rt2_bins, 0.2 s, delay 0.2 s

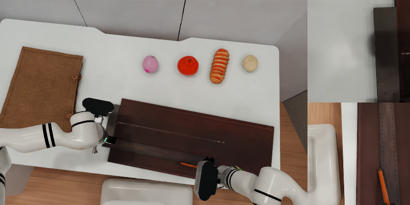R 186 -176 75, 11 27 -96, 99 -7 10, 7. L 250 171 22, 0 1 -100, -9 -100 -1, 32. Camera 177 -14 971, 24 3 -97, 11 -99 0

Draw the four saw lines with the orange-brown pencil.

0 126 106 128 128 128 128 255 128 128 128 128 128 128 255
